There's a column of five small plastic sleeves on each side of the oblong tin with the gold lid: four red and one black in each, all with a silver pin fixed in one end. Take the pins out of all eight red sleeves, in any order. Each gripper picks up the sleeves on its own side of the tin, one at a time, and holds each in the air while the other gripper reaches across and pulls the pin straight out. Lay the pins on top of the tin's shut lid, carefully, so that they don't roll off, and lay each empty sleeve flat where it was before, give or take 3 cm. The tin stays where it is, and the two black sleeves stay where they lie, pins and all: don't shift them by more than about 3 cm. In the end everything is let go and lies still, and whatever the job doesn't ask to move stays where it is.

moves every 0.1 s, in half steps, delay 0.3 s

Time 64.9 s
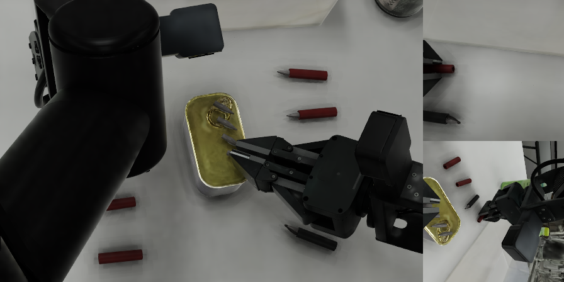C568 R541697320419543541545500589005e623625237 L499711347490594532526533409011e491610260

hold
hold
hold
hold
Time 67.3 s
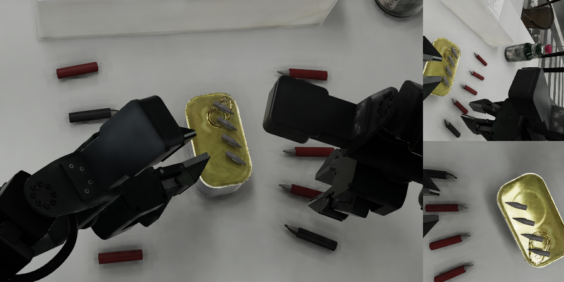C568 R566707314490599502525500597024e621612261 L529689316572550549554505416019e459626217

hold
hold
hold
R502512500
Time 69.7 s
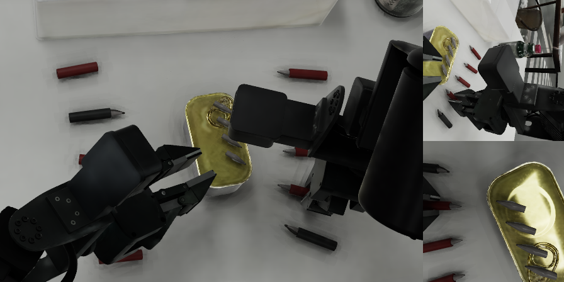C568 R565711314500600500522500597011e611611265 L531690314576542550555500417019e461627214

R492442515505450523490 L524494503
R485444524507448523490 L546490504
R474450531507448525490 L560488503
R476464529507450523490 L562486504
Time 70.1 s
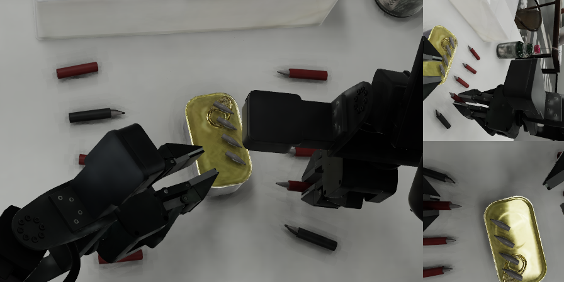C568 R563705314490600500504500600011e620608266 L531689314575542550555500417019e462627214

R486476529508454521490 L554488503
R494490519504466517490 L536492502
R498494516503476510490 L524494501
R497498510502488504490 L510500499
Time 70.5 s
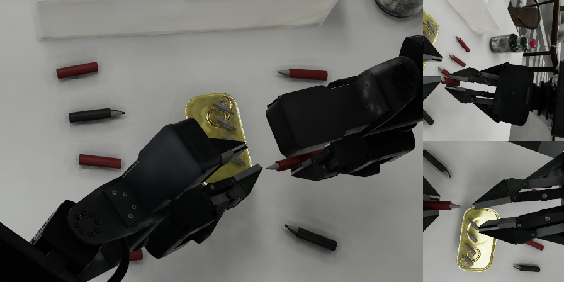C568 R556694319470595496462492592011e628601269 L542687315575542551556500417019e466629215

R499498506 L506500499
hold
hold
hold
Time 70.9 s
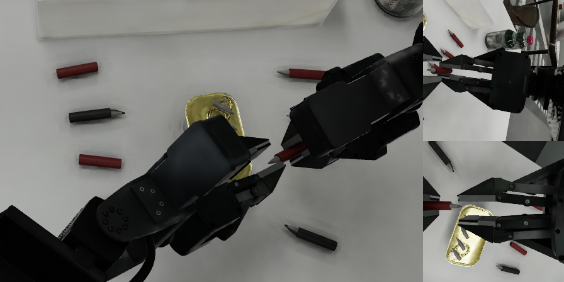C568 R555693321464593492450488586011e627600270 L547685315576542550555500417019e468629216

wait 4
L508506503
L515510508
L515510510
L511506509
L505504505500500500495
L504504502500500500495
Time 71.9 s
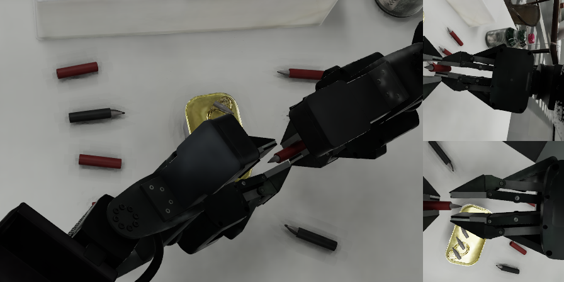C568 R555693321464593493450487585011e627600271 L549687316576542550555500417019e470630217

L500502502500500500483
L500500500500500500486
L498500500500500500494
hold
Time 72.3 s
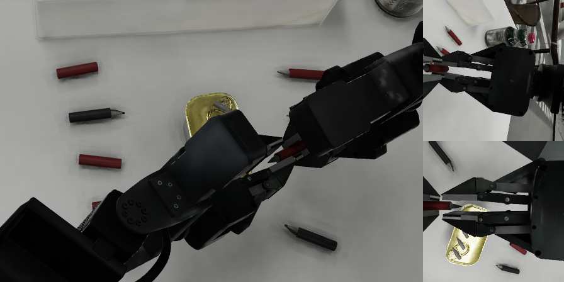C568 R555693321464593493450487585011e627600271 L550687317576542550555500417011e471630219

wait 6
L496500498
L491498493
L481492488
L474490485
L483494490
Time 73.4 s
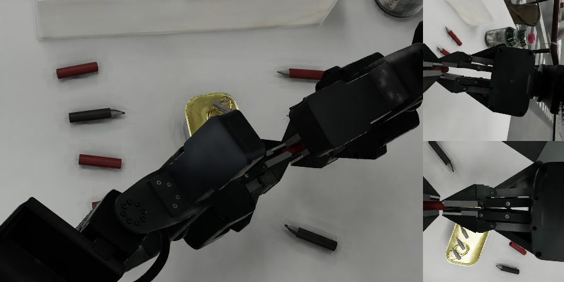C568 R555693321464593493450487585011e627600271 L550687317576542550555500416004e470630218

L495500495
hold
hold
hold
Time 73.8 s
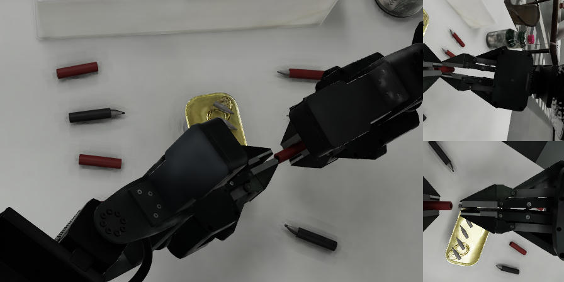C568 R555693321464593493450487585011e627600271 L546686315576542550555501416004e467629216

R511506493499512494490 L488502517
R522510487497526488490 L478502530
R528526471496540481490 L461504554
R532542466495548477490 L454508565
R524552465493550477490 L456514563
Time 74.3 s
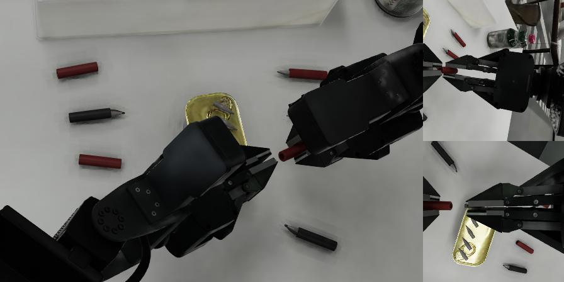C568 R558694321468594495455489589011e628600270 L545686316576543549555500416004e467629217

R511554473492550479490 L465520554
R496546479492548479490 L477526538
R496540485492546479490 L480528528
R487530490496536485490 L490524517
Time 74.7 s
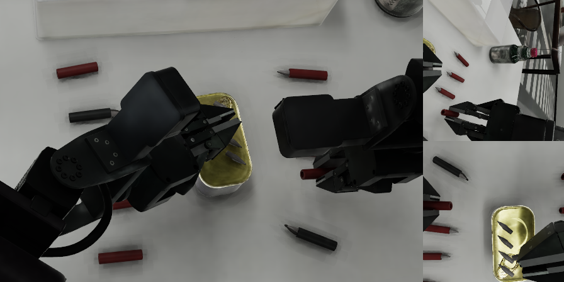C568 R566703317484599502489497599011e626605266 L537689326576542550555500416004e469628225

R489524491495528489490 L495522509
R491518491497514496490 L500514504
R491510495 L500510500
R495506495 L502504500
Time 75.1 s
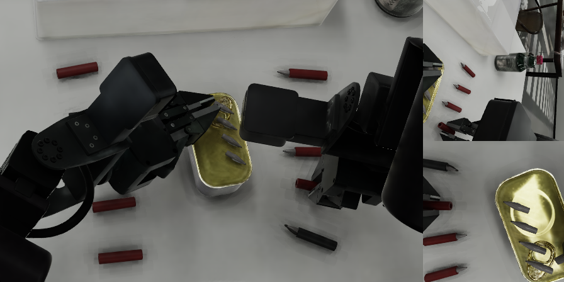C568 R567710316499600501519499598011e614610266 L534694331576542550555500417004e473627232

R494502497
R492502497
R492500497
R492500497
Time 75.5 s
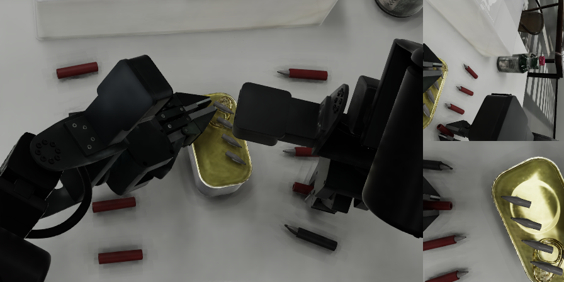C568 R567712315500600500523500597011e610611265 L533696331575542550555500417004e475626233

R494500497
R496500498
hold
hold
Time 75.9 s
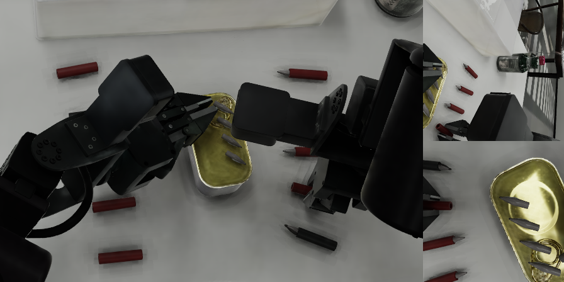C568 R566712315500600500523500597011e610611265 L534696331575542550555500417004e475626234

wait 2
R500500500500500500514 L500500500500500500514
R500500500500500500514 L500498500500500500509
R500496500500500500512 L500496500500500500506
R500492500 L500492500
R502482500 L498484500
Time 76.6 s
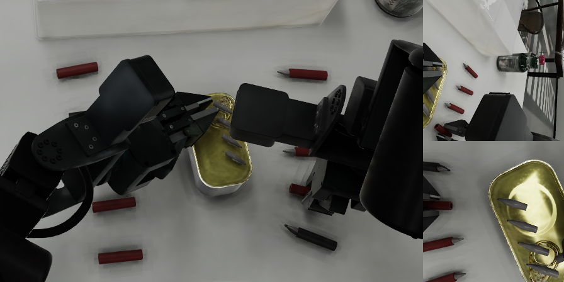C568 R566712315500600500522500597016e610611265 L534696331576542550555500417009e475626233

R506472503 L498474500
R506472515500494500500 L495474487500498500506
R507478525500488500500 L491480473500498500506e460500467
R513488544502482498500 L487490444e452500450
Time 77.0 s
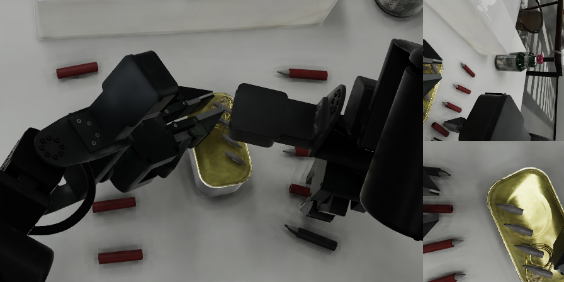C568 R565710314500600500522501597024e611611265 L534693331576543550555500416012e473627232

R517496558502478496500 L487496424
R518502555502478496500 L491504428
R511504544502478498500 L491504444
R511506528500482498500 L490500467
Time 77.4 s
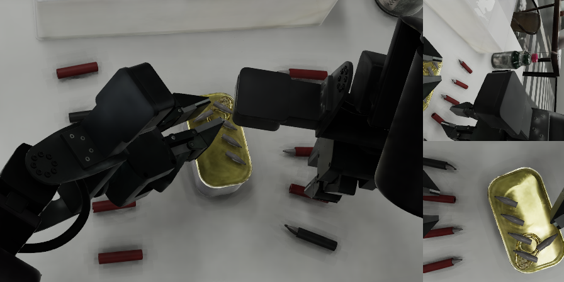C568 R566706319499600499512501599024e612608268 L533689325575542551555501417017e466627225

R508504517500488498500 L492502479
R505502509502494498500 L495500491
R503500504 L496500498
R504500502 L496498502
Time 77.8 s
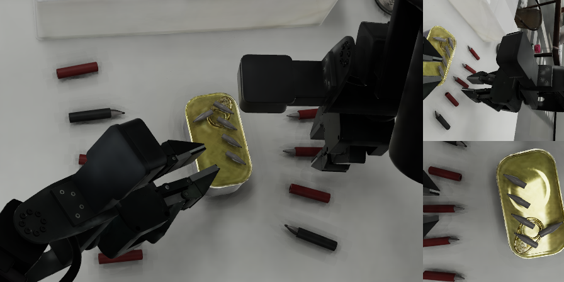C568 R567707326499600499498501600024e609605271 L531689315576542550555500416018e460626216

R506500503 L496498502
R506500503 L496498502
R504500502 L496500502
hold
hold
